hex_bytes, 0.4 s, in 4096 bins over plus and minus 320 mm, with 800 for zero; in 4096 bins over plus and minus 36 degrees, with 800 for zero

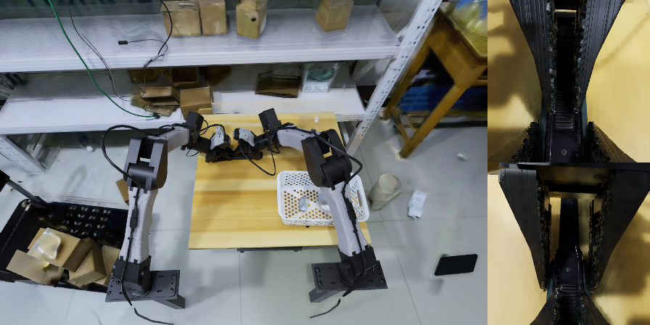R -42 848 607, -83 56 0, 0 -1 100, 13. L -70 861 607, 83 55 0, 0 -1 -100, 34. Camera 876, -1 83 55, 100 2 0

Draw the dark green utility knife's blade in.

7D3808788800800800F5F800800800800800800FFF
